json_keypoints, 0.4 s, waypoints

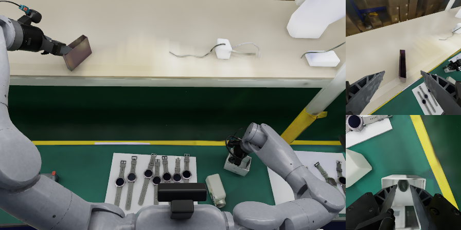R 387 -306 63, 7 16 -98, 91 -42 0, 28. L 508 358 628, 61 -36 -70, -51 -86 -1, 82. Camera -104 54 1165, 56 -6 -83, -3 -100 5
{"right": {"points": [378.5, -324.7, 181.6, 364.7, -295.5, 63.5, 408.7, -315.6, 63.3]}, "left": {"points": [434.3, 401.2, 712.5, 481.9, 314.1, 627.9, 534.2, 401.5, 628.7]}}

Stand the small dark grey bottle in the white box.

{"right": {"points": [377.6, -323.8, 179.6, 358.9, -291.9, 61.5, 414.3, -317.2, 61.6]}, "left": {"points": [434.3, 401.2, 712.5, 481.8, 314.0, 627.9, 534.3, 401.7, 628.7]}}
